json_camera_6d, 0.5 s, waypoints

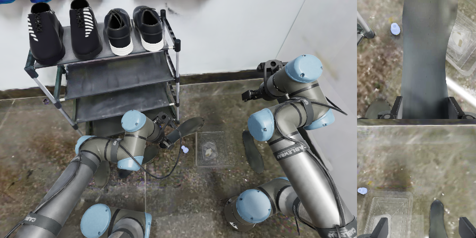R 326 -86 784, 0 13 99, 100 -9 1, 88. L -51 107 884, 35 32 88, 66 58 -48, 56. Camera 1007, -1 -57 -82
{"right": {"position": [0.326, -0.086, 0.784], "rotation": [-0.090, -0.988, 0.129, 0.996, -0.089, 0.012], "gripper": 0.088}, "left": {"position": [-0.051, 0.107, 0.884], "rotation": [0.664, -0.747, 0.012, 0.661, 0.580, -0.475], "gripper": 0.056}}

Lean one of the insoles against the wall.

{"right": {"position": [0.326, -0.086, 0.784], "rotation": [-0.090, -0.988, 0.129, 0.996, -0.089, 0.012], "gripper": 0.088}, "left": {"position": [0.100, 0.099, 0.844], "rotation": [0.723, -0.620, -0.305, 0.301, 0.680, -0.669], "gripper": 0.016}}
